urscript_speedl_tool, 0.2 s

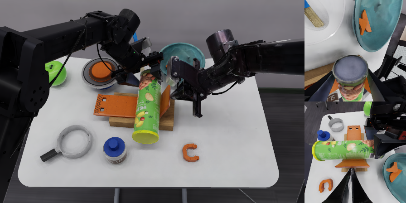R 54 593 386, -70 71 5, 9 2 100, 0. L -14 631 464, 52 85 -7, 85 -53 -5, 67. Camera 708, -1 85 53, 100 1 0

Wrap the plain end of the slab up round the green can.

speedl(in_tool([0.056, 0.002, 0.043, 0.01, -0.17, -0.01]), a=5) # right
rq_move(255) # right
speedl(in_tool([0.000, 0.000, 0.000, 0.00, 0.00, 0.00]), a=5) # left
rq_move(111) # left
